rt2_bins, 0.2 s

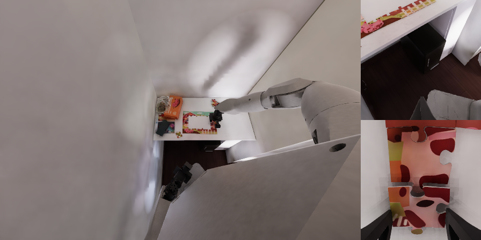R 355 -511 23, -2 -1 -100, 61 79 -2, 52. L 201 -66 181, 20 -75 -63, -97 -25 -1, 0. Base. Head -38 65. Camera 183 7 983, 34 -27 -90, -62 -79 0

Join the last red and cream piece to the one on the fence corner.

0 128 127 128 127 128 127 124 128 128 128 128 128 128 255 128 128 128 128 128
